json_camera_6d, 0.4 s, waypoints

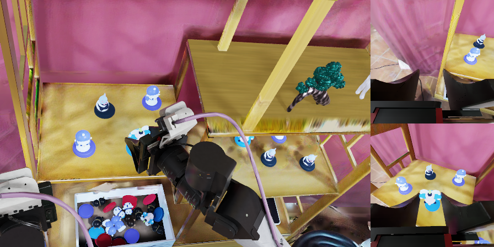R -90 23 770, -63 -65 43, 76 -40 50, 48. L -289 111 655, -41 -73 55, 89 -21 39, 57. Camera 1158, 22 -57 -79
{"right": {"position": [-0.090, 0.023, 0.770], "rotation": [0.157, -0.641, -0.751, 0.763, -0.404, 0.504], "gripper": 0.048}, "left": {"position": [-0.289, 0.111, 0.655], "rotation": [0.171, -0.652, -0.739, 0.894, -0.213, 0.394], "gripper": 0.057}}

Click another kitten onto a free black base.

{"right": {"position": [-0.095, 0.039, 0.792], "rotation": [0.136, -0.650, -0.748, 0.766, -0.410, 0.495], "gripper": 0.019}, "left": {"position": [-0.289, 0.112, 0.654], "rotation": [0.172, -0.649, -0.741, 0.896, -0.210, 0.392], "gripper": 0.058}}
